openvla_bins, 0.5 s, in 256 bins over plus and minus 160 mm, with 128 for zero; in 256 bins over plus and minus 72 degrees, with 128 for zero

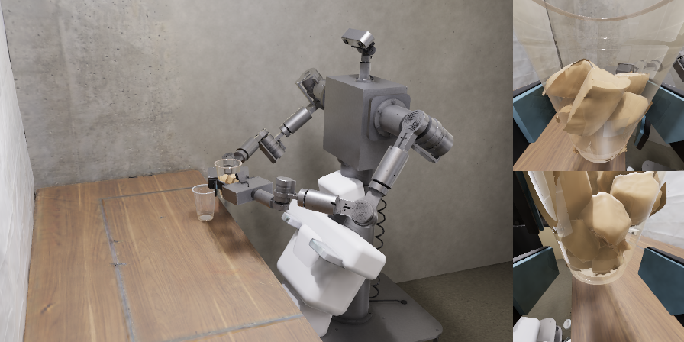R -100 71 1899, 5 45 -89, -100 2 -4, 81. L -93 39 1857, -60 -24 76, 80 -21 57, 76. Camera 890, 0 -94 -34

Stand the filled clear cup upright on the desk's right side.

129 129 109 128 128 128 208 128 128 128 128 127 128 229
